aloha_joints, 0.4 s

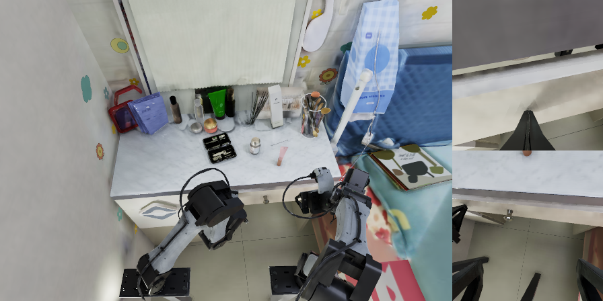R joints -30 66 35 -41 -31 -36, 238 -267 88, 50 31 -81, 25 -95 -20, 83. L joints -53 140 34 67 -37 -27, 305 -7 -90, 85 -13 -51, -15 -99 0, 0. Camera -131 -4 924, 56 1 -83, -1 -100 -2
[-0.929, 2.448, 0.593, 1.162, -0.651, -0.466, 0.00, -0.528, 1.151, 0.619, -0.708, -0.540, -0.628, 0.85]

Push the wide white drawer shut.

[-0.866, 2.456, 0.645, 1.154, -0.649, -0.425, 0.00, -0.528, 1.151, 0.619, -0.708, -0.540, -0.628, 0.85]
